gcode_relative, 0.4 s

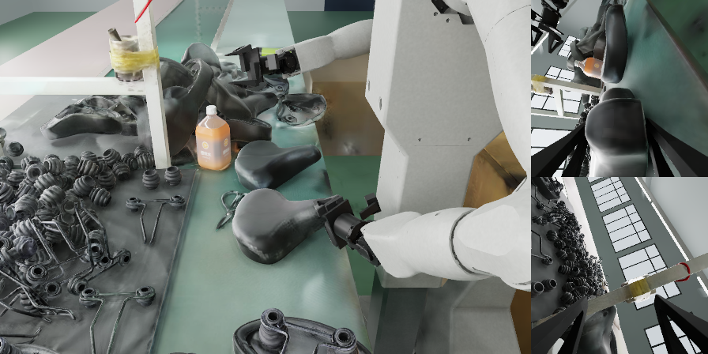R 481 -329 310, 75 66 11, 15 -33 93, 76. L 241 45 61, 44 -87 -21, -39 3 -92, 63. Camera 376 971 682, 0 -87 -49, -100 0 0

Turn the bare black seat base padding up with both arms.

T1 G91 G1 X0.0 Y0.0 Z0.0 A0.0 B0.0 C0.0 S76.4
T2 G91 G1 X0.7 Y0.2 Z-0.3 A-0.3 B-1.1 C-0.3 S90.0
